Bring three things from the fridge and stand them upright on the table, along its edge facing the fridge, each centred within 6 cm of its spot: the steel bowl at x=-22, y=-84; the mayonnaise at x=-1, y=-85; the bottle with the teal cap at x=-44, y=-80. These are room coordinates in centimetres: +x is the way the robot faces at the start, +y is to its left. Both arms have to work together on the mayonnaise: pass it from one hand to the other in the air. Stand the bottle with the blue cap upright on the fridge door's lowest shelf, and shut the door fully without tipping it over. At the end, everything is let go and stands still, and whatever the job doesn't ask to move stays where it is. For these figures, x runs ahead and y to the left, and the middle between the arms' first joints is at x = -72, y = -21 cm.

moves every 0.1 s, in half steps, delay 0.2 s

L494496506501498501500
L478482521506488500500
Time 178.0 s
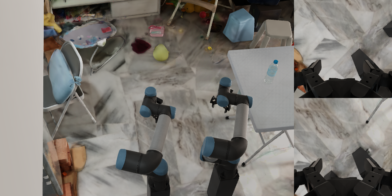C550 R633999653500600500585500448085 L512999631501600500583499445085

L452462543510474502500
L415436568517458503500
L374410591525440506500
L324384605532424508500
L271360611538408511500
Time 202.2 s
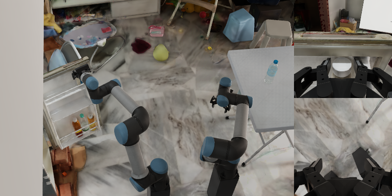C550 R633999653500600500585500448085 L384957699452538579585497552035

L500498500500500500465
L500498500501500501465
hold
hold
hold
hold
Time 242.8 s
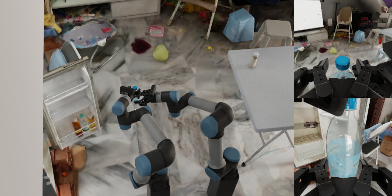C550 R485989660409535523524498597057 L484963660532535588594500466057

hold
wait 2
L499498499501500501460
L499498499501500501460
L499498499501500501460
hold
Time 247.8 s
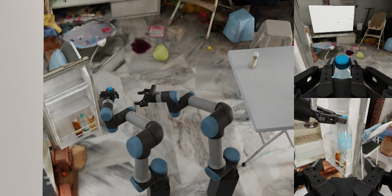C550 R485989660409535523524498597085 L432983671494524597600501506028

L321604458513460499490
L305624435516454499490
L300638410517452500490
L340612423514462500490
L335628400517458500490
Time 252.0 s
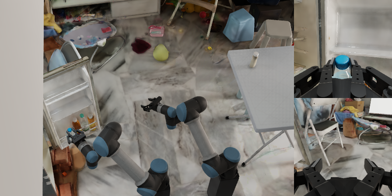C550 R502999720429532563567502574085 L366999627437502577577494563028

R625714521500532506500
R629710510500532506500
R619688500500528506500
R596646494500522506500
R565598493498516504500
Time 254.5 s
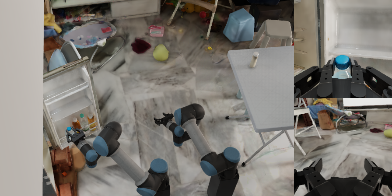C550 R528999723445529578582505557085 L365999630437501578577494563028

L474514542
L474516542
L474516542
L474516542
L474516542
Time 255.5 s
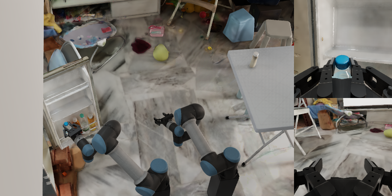C550 R528999723445529578582505557085 L357999642437501578577494563028

L474518542
L475520541
L475526538497500497490
L478530535
L480536534494500494490
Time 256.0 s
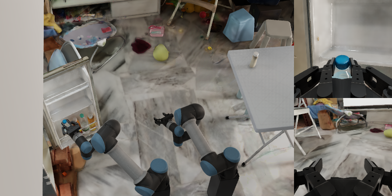C550 R528999723445529578582505557085 L354999648437501578577494563028

L481540529492500494490
L481544529490500493490
L482546528489500491490
L482548528487500493490
L482548528486500491490
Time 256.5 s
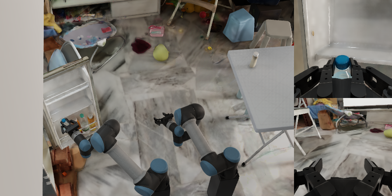C550 R528999723445529578582505557085 L351999653437506577577494563028

L481546529485500490490
L481544532483500488490
L480542534482500487490
L480542534480500488490
L480540534480500488490
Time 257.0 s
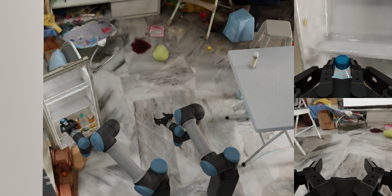C550 R528999723445529578582505557085 L348999658438515577577495564028

L480536534480500488490
L480536531480500488490
L481534529482500490490
L482534528485500490490
L484536527486500491490
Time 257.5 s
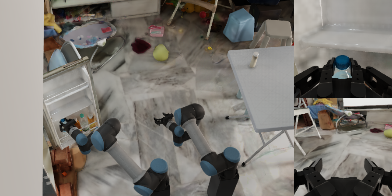C550 R528999723445529578582505557085 L345999662439526575577497564028

L487538524486500491490
L487542521487500493490
L490548518487502493490
L491552514490502493490
L494554511493500496490
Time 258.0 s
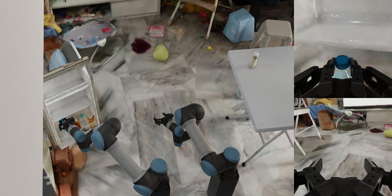C550 R528999723445529578582505557085 L343999666440534573577498564028

L496556507494500497490
L497558506
L498558504
L498556504
L500554503497500497490
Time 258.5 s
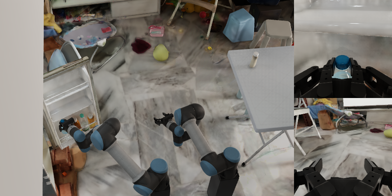C550 R528999723445529578582505557085 L343999667441537572577499564028

L500548503
L499544501
L500538500
L500532500
L500528500
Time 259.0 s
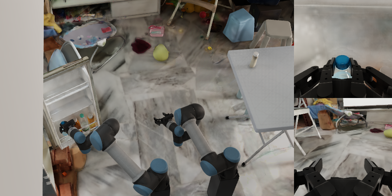C550 R528999723445529578582505557085 L343999667442538572577498564028

L500524500
L500520500
L500516500
L500512500500500500524
L500510500500500500524
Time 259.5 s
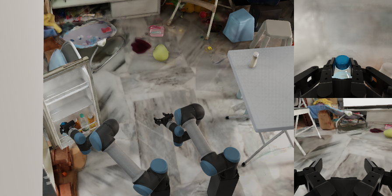C550 R528999723445529578582505557085 L343999667442538572577498564028

L500508500500500500524
L500504500500500500524
L500502500500500500518
L500498500
L500494497
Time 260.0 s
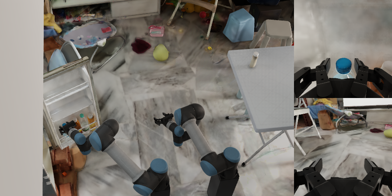C550 R528999723445529578582505557085 L343999667442538572577498564052

L502492493
L506484486
L509478478
L512470472
L512464466
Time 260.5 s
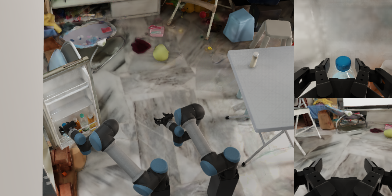C550 R528999723445529578582505557085 L343999666442539571577498564052

L513462465
L512460463
L514460462
L514458462
L511464471
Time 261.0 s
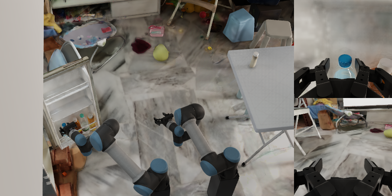C550 R528999723445529578582505557085 L345999661442539571577498564052

L508472479
L505478487
L502482493
L500484494
L499486496
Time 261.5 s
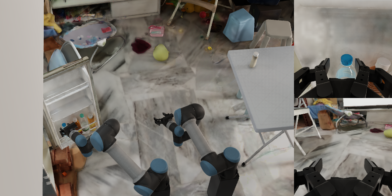C550 R528999723445529578582505557085 L347999659442539571577498564052

L500488497
L500492497
L500496500
L500498500
hold
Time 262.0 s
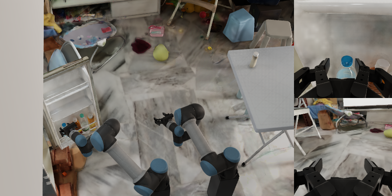C550 R528999723445529578582505557085 L347999658442538572577498564052

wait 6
L525504509500502500500
L589504529500508500500
L670504547500516500500
L741498557501522499500
L708496547501520499500
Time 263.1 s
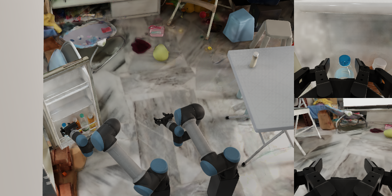C550 R528999723445529578582505557085 L352999660443539573578499562052

L719490534501520499500
L681488521503516500500
L631488513501512501500
L585490507501508501500
L547492502
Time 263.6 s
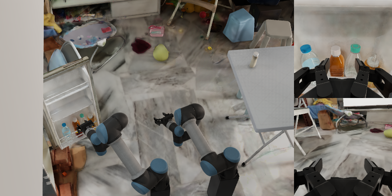C550 R528999723445529578582505557085 L384999666451539578584498554052

L523494500
L511494500
L506496500
L503496500
hold
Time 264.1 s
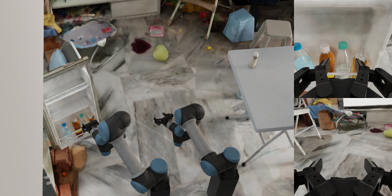C550 R528999723445529578582505557085 L389999666452538579585498552052

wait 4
L488504514
L468514547
L442526589
L420538624
L414544638
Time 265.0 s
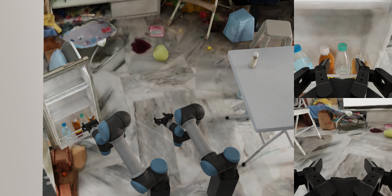C550 R528999723445529578582505557085 L387999669452537579585498552052

L425540624
L447532589
L469524555
L484520529
L494516514
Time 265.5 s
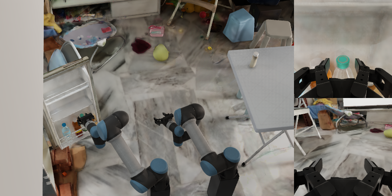C550 R528999723445529578582505557085 L376999687452537579585498552052

L497514506
L500514503
L500512500
L500510500
L500506500
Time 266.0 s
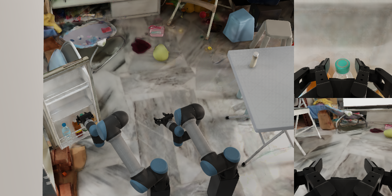C550 R528999723445529578582505557085 L376999688452538579585498552052

hold
hold
hold
hold
hold
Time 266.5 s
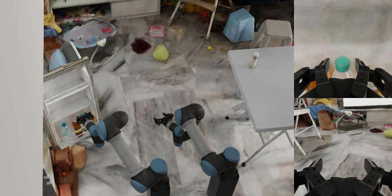C550 R528999723445529578582505557085 L376999688452538579585498552052

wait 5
L500498500500498500460
L500498500500498500460
L500498500500498500460
hold
L500496500500500500462
L500496500500500500470
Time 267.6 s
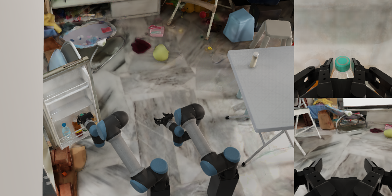C550 R528999723445529578582505557085 L376999688452538579585498553030

L500496500500500500470
L500498500500500500470
hold
hold
hold
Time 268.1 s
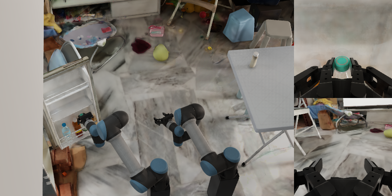C550 R528999723445529578582505557085 L376999688452538579585498553030

hold
L500496500
L500490500
L501478499
L501468499
L501460499
L500456497
L500454497
L500452497
L502454496
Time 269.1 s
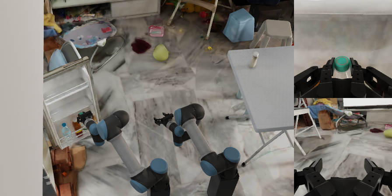C550 R528999723445529578582505557085 L376999688452538579585498553030

L502454493
L505456487503500503490
L507456485507500504490
L510458479510500507490
L512458475513500507490
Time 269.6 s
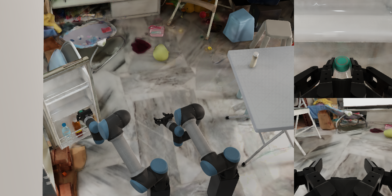C550 R528999723445529578582505557085 L376999687451538579585498553030

L513458473514500509490
L513460471514500509490
L515462469515500510490
L516464468517500512490
L518466466520500512490
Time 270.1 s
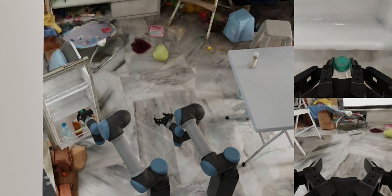C550 R528999723445529578582505557085 L379999684450530581585498553030

L519468465520500512490
L518468464520498512490
L519472462520498512490
L518474464518498510490
L518474466515500510490
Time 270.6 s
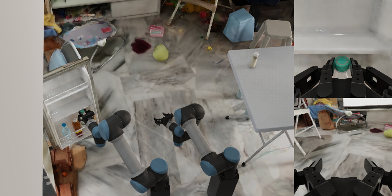C550 R528999723445529578582505557085 L381999679448519584585498553030

L516474468514500509490
L515474469513500507490
L513470471511500506490
L513466473511500506490
L513464473508500506490
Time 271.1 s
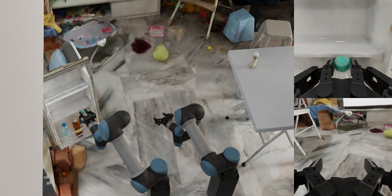C550 R528999723445529578582505557085 L384999674447509585585498553030

L513464473508500506490
L515468469507500504490
L518472466506500503490
L519478462
L522484459
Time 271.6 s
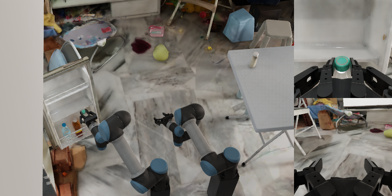C550 R528999723445529578582505557085 L386999670447505585585498553030

L524488458
L524490458
L525490457
L525492457
L525490457
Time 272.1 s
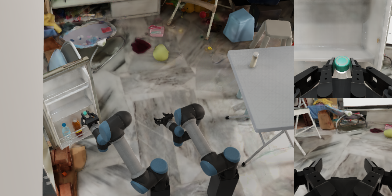C550 R528999723445529578582505557085 L390999665447504585585498553030

L524490458
L518492466
L516488468
L515484469
L516478468
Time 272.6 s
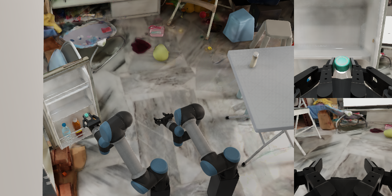C550 R528999723445529578582505557085 L393999660447504585585498553030

L518474466
L518470466
L518468466
L518466466
L518468466
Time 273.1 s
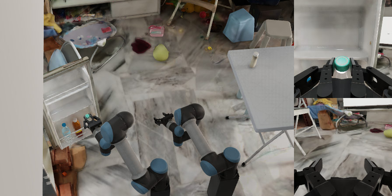C550 R528999723445529578582505557085 L396999655447504585585498553030

L513476473
L510484482
L506492489
L502496493
L500498497
